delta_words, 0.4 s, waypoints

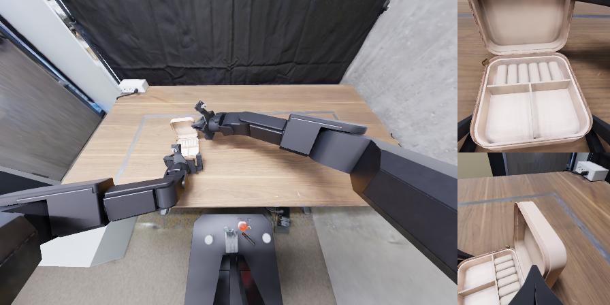R -147 415 363, -91 35 23, 24 0 97, 0. L -182 496 274, -2 44 90, 100 -1 2, 98. Base. Camera 508, 0 87 50, 100 0 0

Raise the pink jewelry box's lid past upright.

R left 1 down 4 away 16 cw 4 L left 1 down 6 near 2 tipnear 1 close 8 B500500500
